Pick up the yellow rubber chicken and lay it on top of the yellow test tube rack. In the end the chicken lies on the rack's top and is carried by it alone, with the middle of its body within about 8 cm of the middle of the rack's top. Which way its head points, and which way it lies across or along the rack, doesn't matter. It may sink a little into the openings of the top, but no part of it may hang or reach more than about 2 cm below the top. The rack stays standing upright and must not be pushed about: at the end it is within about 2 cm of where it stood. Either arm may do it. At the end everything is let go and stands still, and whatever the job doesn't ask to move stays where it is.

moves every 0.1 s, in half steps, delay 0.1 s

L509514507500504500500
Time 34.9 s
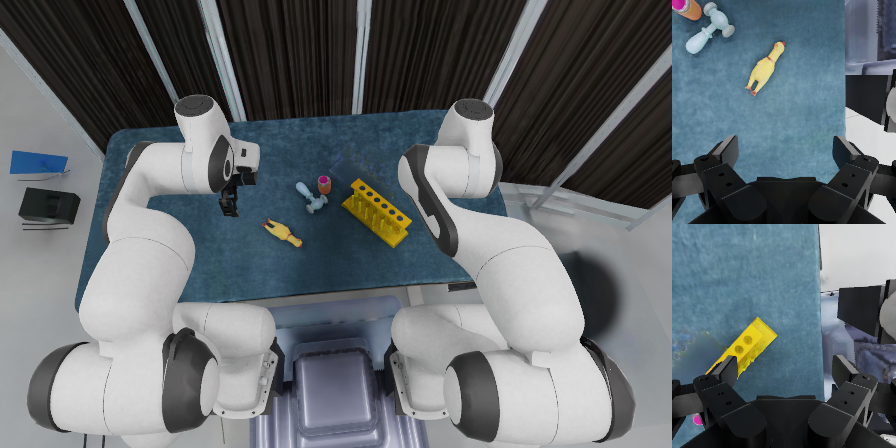C562 R562721380498600500499500400085e564637262 L439720382502600502502502400085e437636263

L517528512500508500500
L535566527500520500500
L546590534500530500500
L550608538498538500500
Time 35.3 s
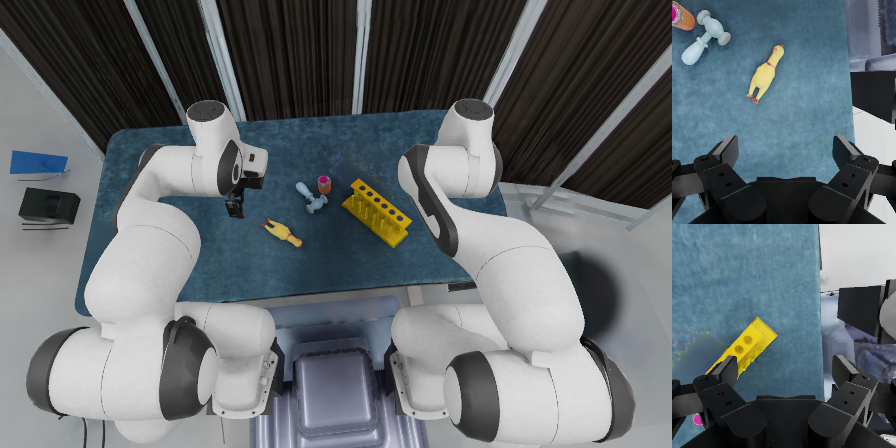C562 R562721380498600500499500400085e564637262 L443728385502600501491502400085e437634269

L546608536498544502500
L538606533500546502500
L536610531500546502500
L529614526500542500500
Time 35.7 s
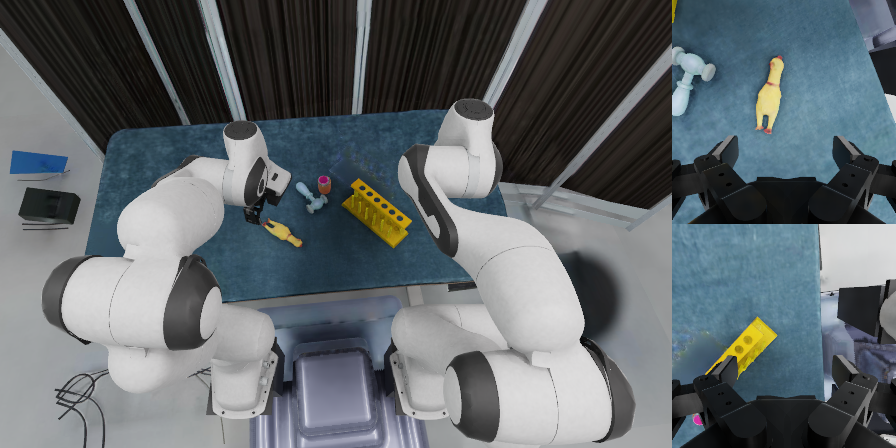C562 R562721380498600500499500400085e564637262 L452751392500600500459500409085e437629290

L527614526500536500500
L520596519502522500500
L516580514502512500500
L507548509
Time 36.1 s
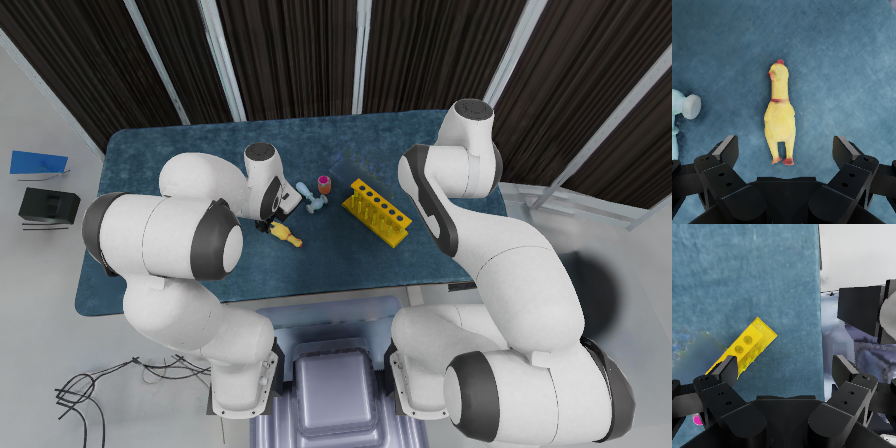C562 R562721380498600500499500400085e564637262 L457772396500600500440500420085e441630313

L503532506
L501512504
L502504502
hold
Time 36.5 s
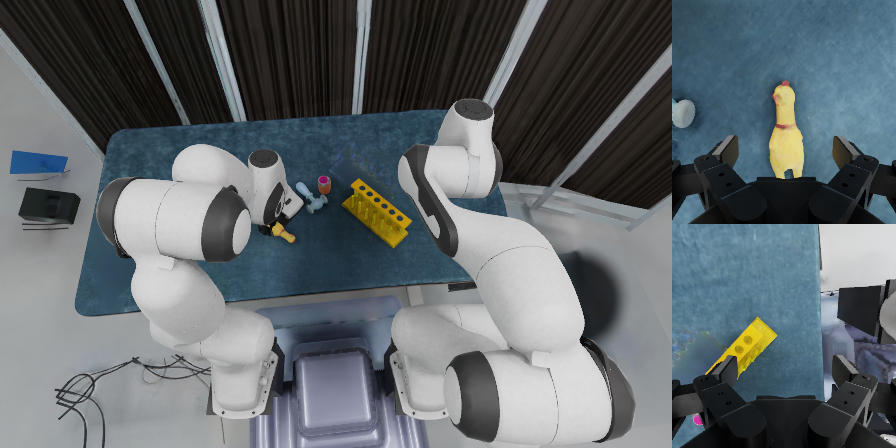C562 R562721380498600500499500400085e564637262 L458778397500600500439500421085e443631319

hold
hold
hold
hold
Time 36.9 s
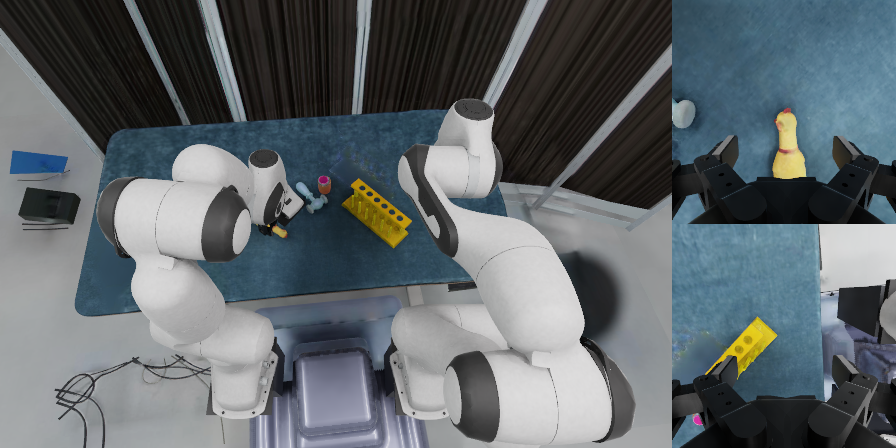C562 R562721380498600500499500400085e564637262 L458778397500600500439500421085e443632320

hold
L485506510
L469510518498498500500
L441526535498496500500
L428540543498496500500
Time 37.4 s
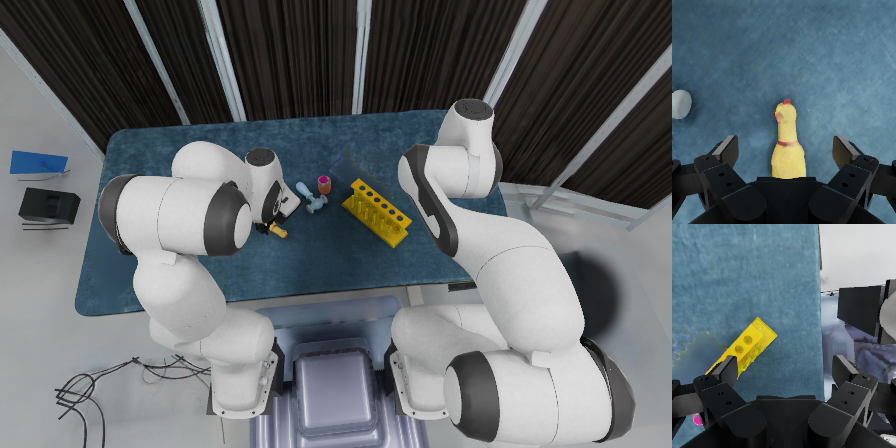C562 R562721380498600500499500400085e564637262 L454780399500600500440500420085e442633323

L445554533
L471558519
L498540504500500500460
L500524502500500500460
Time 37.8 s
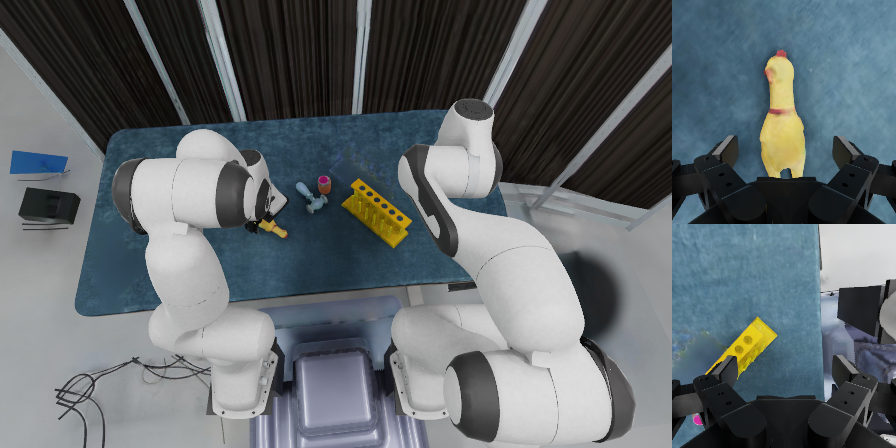C562 R562721380498600500499500400085e564637262 L445790405500600499441499419083e442638335

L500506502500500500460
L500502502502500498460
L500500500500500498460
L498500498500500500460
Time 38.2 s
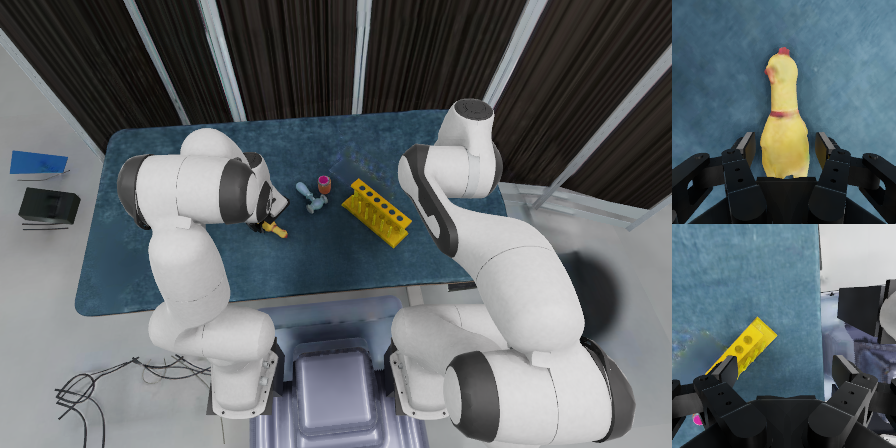C562 R562721380498600500499500400085e564637262 L445792405500600499441499419051e442639338

L498500498500500500460
L498498500500500500463
L498498500500500500468
L498498500500500500468
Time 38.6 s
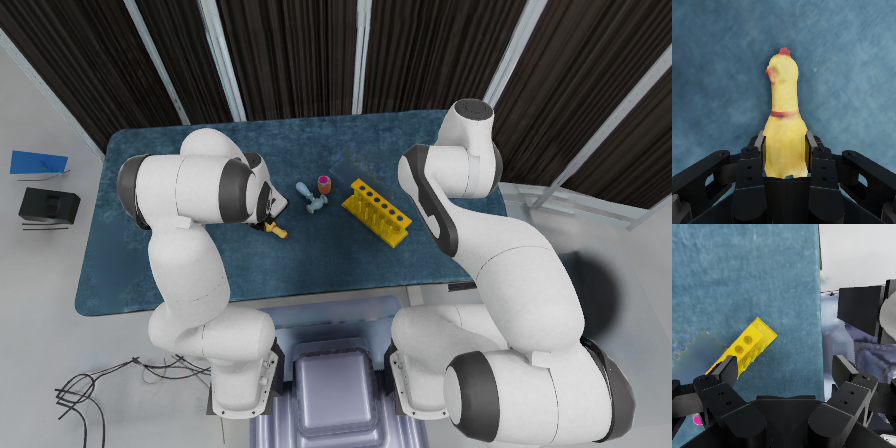C562 R562721380498600500499500400085e564637262 L445792405500600499441499419032e442639337

L500484500500500500468
L502468500
L522434501
L542412499
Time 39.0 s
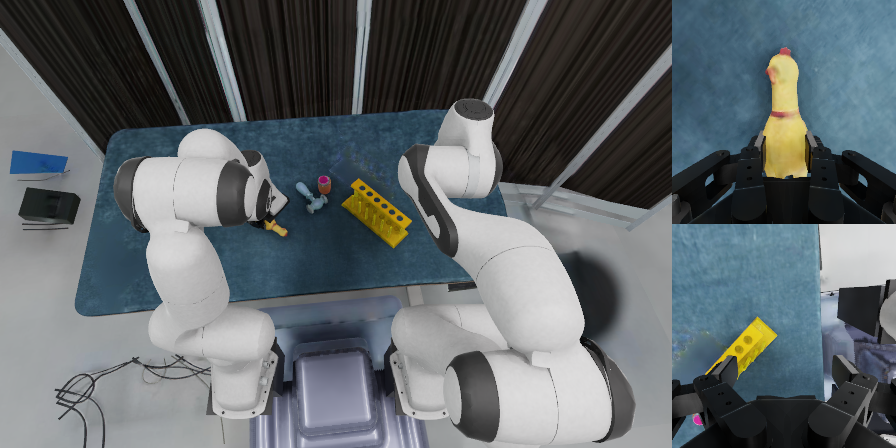C562 R562721380498600500499500400085e564637262 L446787406500600500441500419032e442637332

L572414503
L588430505498502500490
L600452508498504502490
L602458509500504502490
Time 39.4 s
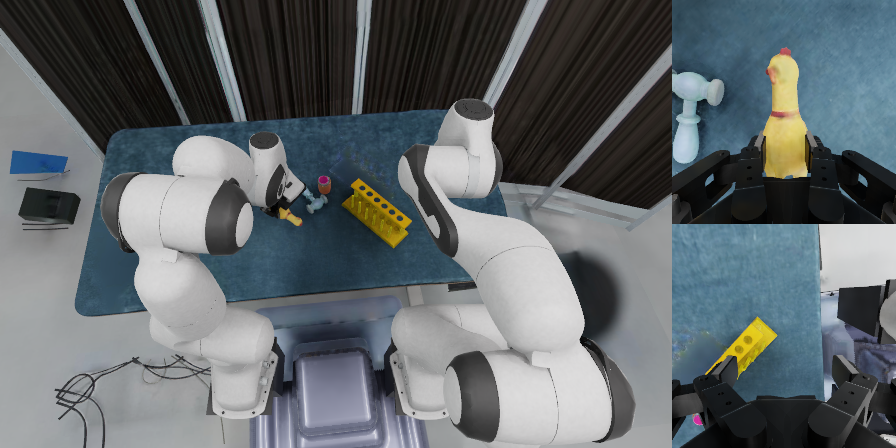C562 R562721380498600500499500400085e564637262 L461773407500600500440500420032e443632322

L602460509500506500490
L602464509
L605470511498504500490
L609476512498506502490
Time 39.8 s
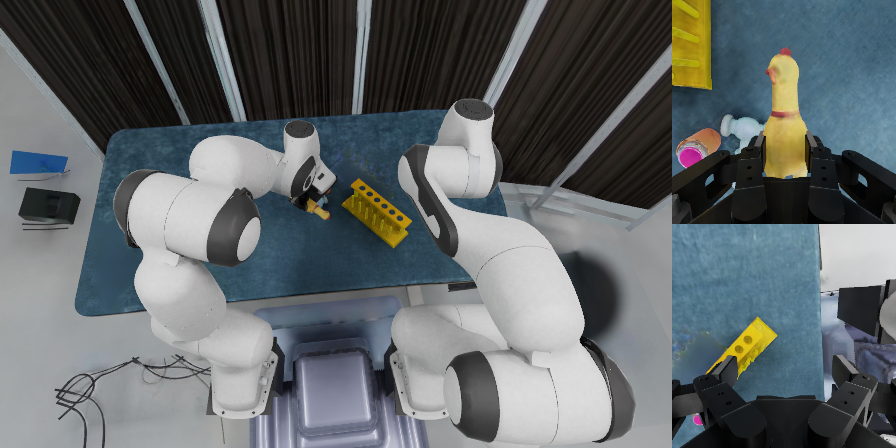C562 R562721380498600500499500400085e564637262 L486764409501600500437500423032e448633322

L609480512500506502490
L605480513500506502490
L605482513500506500490
L607486515498506502490
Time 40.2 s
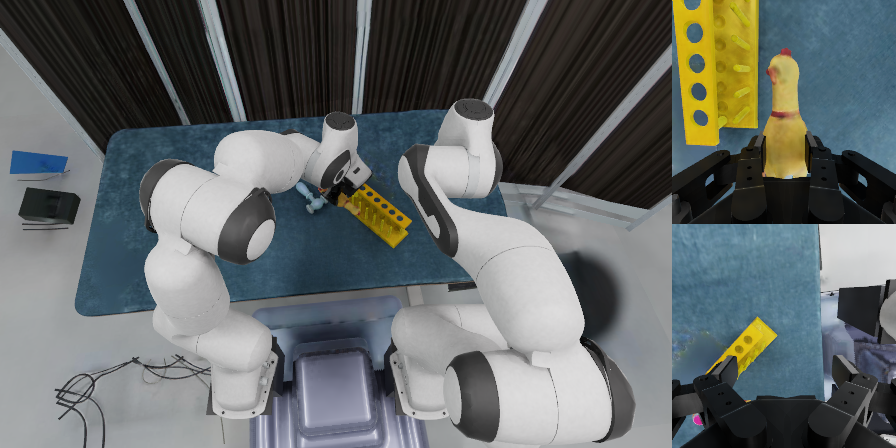C562 R562721380498600500499500400085e564637262 L507761411500600500433500425032e453635326

L607490515
L605492515500502502490
L587494513
L569498511
